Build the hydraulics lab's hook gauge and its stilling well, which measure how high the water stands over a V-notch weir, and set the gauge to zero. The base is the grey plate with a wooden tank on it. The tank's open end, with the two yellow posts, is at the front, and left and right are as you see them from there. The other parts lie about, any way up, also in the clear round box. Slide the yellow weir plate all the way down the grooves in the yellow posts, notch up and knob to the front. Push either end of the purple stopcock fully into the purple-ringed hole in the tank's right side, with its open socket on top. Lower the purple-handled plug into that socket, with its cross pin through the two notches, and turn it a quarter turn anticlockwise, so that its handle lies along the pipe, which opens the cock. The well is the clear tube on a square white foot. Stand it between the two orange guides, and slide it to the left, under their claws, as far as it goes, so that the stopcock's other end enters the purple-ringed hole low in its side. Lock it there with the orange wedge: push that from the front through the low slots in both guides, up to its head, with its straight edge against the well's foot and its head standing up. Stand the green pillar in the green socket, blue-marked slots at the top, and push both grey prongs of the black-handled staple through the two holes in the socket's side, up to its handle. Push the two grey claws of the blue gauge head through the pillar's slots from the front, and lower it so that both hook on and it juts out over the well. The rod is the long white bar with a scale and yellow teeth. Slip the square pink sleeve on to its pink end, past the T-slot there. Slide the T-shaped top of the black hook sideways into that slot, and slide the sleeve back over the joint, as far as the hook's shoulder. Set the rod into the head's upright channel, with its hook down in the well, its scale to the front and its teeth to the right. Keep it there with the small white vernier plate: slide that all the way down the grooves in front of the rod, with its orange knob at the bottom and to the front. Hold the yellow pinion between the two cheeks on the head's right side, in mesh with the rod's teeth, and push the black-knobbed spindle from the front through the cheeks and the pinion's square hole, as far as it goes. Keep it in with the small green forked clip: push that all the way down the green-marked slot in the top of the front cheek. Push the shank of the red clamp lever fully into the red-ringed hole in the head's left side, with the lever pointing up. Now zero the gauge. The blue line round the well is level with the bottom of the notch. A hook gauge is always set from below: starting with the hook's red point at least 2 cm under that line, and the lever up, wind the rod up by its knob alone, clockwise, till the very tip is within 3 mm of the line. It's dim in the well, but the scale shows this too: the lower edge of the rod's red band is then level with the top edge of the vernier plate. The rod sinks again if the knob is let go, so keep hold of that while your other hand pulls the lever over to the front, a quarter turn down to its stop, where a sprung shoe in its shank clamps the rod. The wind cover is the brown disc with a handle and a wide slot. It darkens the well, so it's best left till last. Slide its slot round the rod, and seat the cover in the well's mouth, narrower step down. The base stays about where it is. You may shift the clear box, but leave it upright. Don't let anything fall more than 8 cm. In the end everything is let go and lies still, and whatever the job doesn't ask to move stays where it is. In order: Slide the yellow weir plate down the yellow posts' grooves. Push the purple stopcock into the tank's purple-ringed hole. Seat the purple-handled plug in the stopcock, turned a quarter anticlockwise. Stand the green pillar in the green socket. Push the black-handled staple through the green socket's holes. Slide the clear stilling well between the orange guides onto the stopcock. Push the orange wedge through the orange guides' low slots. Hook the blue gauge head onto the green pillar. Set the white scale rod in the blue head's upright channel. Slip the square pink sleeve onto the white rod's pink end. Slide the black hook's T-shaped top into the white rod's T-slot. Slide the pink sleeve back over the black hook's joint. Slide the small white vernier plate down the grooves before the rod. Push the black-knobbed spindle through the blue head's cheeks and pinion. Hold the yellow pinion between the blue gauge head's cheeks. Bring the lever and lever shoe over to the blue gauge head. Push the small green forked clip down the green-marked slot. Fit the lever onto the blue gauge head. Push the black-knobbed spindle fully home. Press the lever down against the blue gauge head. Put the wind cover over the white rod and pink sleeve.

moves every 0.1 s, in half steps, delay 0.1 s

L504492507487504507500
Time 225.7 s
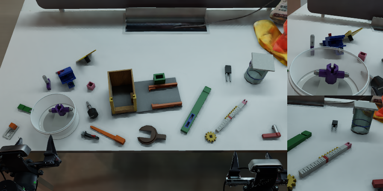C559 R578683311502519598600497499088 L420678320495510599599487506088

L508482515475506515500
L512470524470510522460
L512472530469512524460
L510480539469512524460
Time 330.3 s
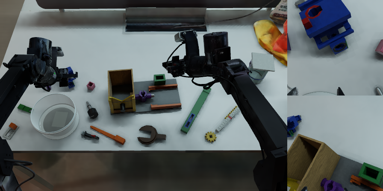C559 R518661377431555548573548549030 L422687376495590543600502508032

R526434497486510526500 L429498520515474500500
R527428493485510529500 L431502522515476500500
R523438494486508524500 L445502518512480499500
R525440492486508524500 L472496511508490500500
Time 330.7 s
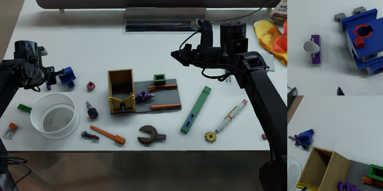C559 R524649377427548549568563539030 L409690379488587548597501524032

R522444488485506522500 L491486506504496501500
R522444488487506522500 L501484504
R515458492492502517500 L500484502
R510468491491502515500 L499484502
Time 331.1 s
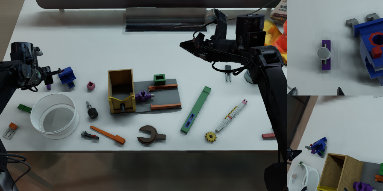C559 R529640376424543550561573530030 L406691380486586548596500527032

R510474491493502512500 L499484502
R510472491494502510500 L498488500
R508472492496500509500 L500492498
R506476492496500509500 L500492500
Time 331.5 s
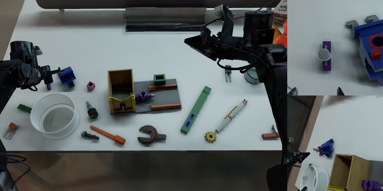C559 R531635375423540550557578526030 L406690380486586549596501527032

R505482495496500507500 L500494500
R505480495496500507500 L500496500
R505480495498498507500
R505486497498498507500
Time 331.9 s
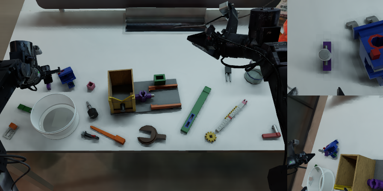C559 R532632374422538550555580523030 L406690380486586549596500527032

R501492498
R500496498
R498496499
R498496499
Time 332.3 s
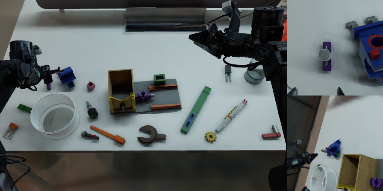C559 R533631374421537549553582523030 L406689380486586549596500527032

R498496499
hold
hold
hold
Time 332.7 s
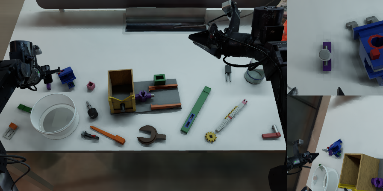C559 R533631373421537549552582523030 L406689380486586549596500527032

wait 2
L498526515
L495546528500502502500
L496554532
L495546528
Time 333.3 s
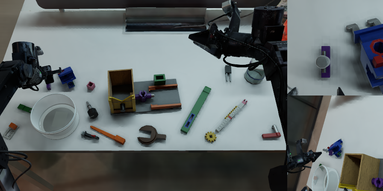C559 R533630373421537549552582523030 L406694382485586549596501527032

L494534526
L496530524
L498520517
L497518513
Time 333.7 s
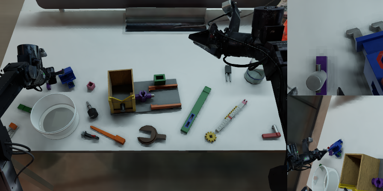C559 R533630373421537549552582523030 L405700386485586549596501527032

L497516513
L497520513
L497518511
L495516512
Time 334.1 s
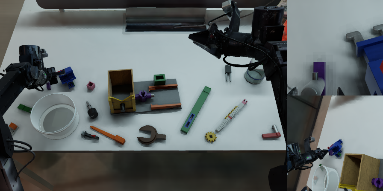C559 R533630373421537549552582523030 L405702388485586549596501527032

L495518512
L496516509
L500512506
L499506504
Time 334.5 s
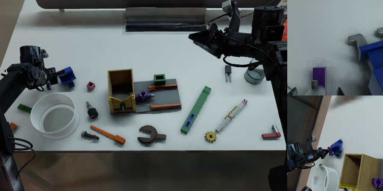C559 R533630373421537549552582523030 L404704389485586549596501527032

L499506504500504500468
L499506504500504500468
L499506504500502500482
L500506502500500500488
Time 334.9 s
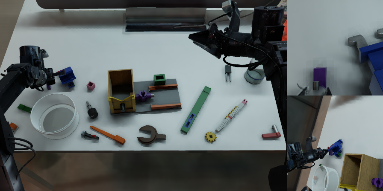C559 R533630373421537549552582523030 L404704389485586550597501526014

L502506500500500500488
L502506500500500498488
L501506498
L501504498
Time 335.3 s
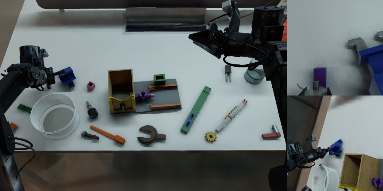C559 R533630373421537549552582523030 L404704390486585550597501526014

L501504498
L501504498
L501504498
L501504498
L501504498
L501504498
L501504498
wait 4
L500480494
L501458489
L508422483502498491490
L514386488512494482490
L531368498522490474490
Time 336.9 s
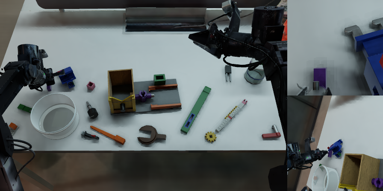C559 R533630373421537549552582523030 L406700386490588547597497526014

L545376499525488469490
L559398495524486465490
L567408497524486465490
L570418501526488465490
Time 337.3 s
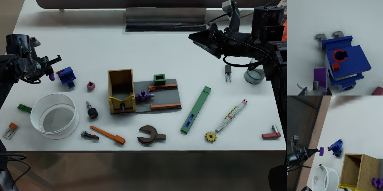C559 R533630373421537549552582523030 L415683385503583556591474532014

L567420504528486464490
L566424506528486464490
L566426506528486464490
L567428506528486464490
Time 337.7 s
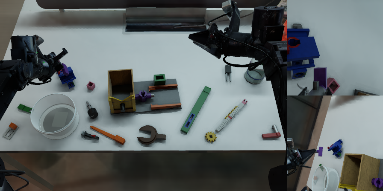C559 R533630373421537549552582523030 L428674383516574565580451535014

L566428506529486462490
L566430508529486462490
L564430509529484462490
L564430509529484462490
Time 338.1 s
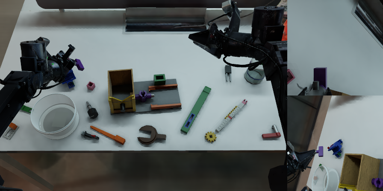C559 R533630373421537549552582523030 L442669382527561574563431535014

L560428508532484463490
L558428508532482463490
L557426506531482461490
L557426506531482461490
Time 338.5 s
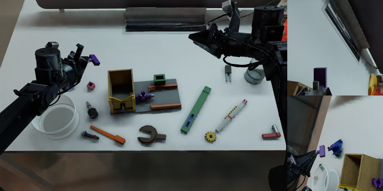C559 R533630373421537549552582523030 L455664382532546583543415530014

L555426505531482459490
L557426504531482459490
L556424502531482459490
L558426502531482459490
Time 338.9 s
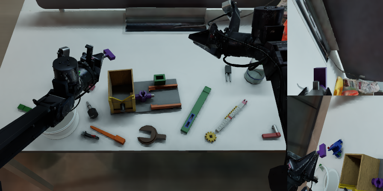C559 R533630373421537549552582523030 L468658381534528590520405522014

L556432502528482458490
L558432500528482458490
L557430498528482456490
L559430495528482456490
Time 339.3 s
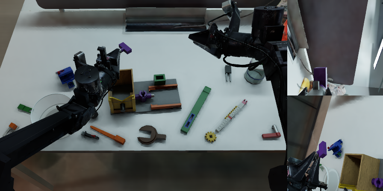C559 R533630373421537549552582523030 L482652381531510595497401511014

L559428495528482456490
L532436498523486467490
L532438496521486470490
L541436498522484465490
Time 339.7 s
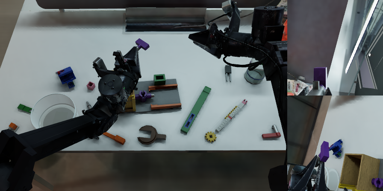C559 R533630373421537549552582523030 L494648380525495597478402500014

L540442494521486470490
L543446489519488470490
L537446493519488470490
L535448493517488471490
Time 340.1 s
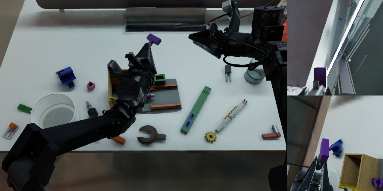C559 R533630373421537549552582523030 L504643380517484597464407491014

L529454491514492476490
L517462494513490478490
L511470495512490481490
L509476496510492483490
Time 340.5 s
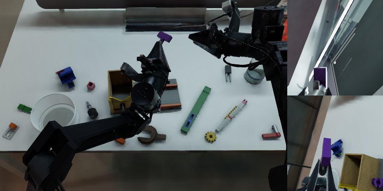C559 R533630373421537549552582523030 L512642379512477597455412484014

L507474494509494485490
L503470495509494487490
L502470493509494487490
L504472493509494487490
